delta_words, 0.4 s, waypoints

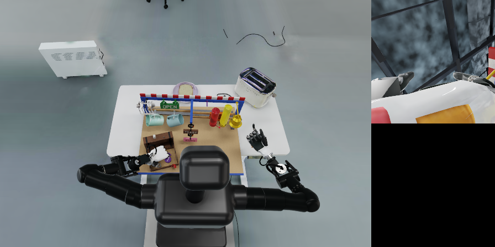R 397 980 553, -12 -84 53, -27 54 80, 59, tips -46 107 190, -50 190 198, -51 123 149, -71 125 142, -93 128 136. L -147 1242 449, 9 97 -21, 67 10 73, 62, tips -1 123 174, 1 206 183, 17 140 131, 32 150 122, 53 158 115. Camera 1299, 0 86 51, 100 0 0

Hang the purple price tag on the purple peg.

R right 0 tipaway 0 open 6t500500500i500499500 L right 30 up 1 away 40 tipaway 1 cw 8 tipright 4 open 5t500500500i500500500l500500500
